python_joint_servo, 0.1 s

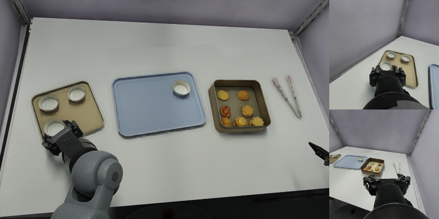R joints -120 73 72 136 20 -33 -37, 305 -349 171, 80 19 -58, 25 -97 3, 102. L joints 91 -65 -26 -115 -56 20 -63, 407 415 26, 59 50 -63, 65 -76 0, 58. Camera 151 206 718, 41 -17 -90, -8 -99 15
right.servo_j([-2.100, 1.266, 1.259, 2.368, 0.350, -0.574, -0.638])
right.gripper.move(0.102)
left.servo_j([1.581, -1.126, -0.448, -2.015, -0.979, 0.341, -1.100])
left.gripper.move(0.058)

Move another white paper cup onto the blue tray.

left.servo_j([1.587, -1.119, -0.450, -2.017, -0.981, 0.342, -1.091])
left.gripper.move(0.053)
